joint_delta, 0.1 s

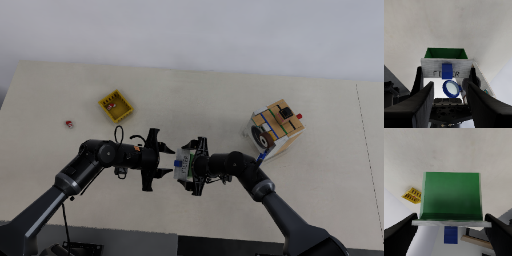R joints 32 94 -59 50 37 83, 286 -6 165, 22 64 -74, -97 5 -25, 92. L joints -25 86 -64 -35 49 -90, 279 40 218, 19 -58 -79, 96 -4 27, 42. Camera 71 -36 966, 39 2 -92, 6 -100 0

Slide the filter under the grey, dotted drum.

R500500501506507496459 L498512501498511498499
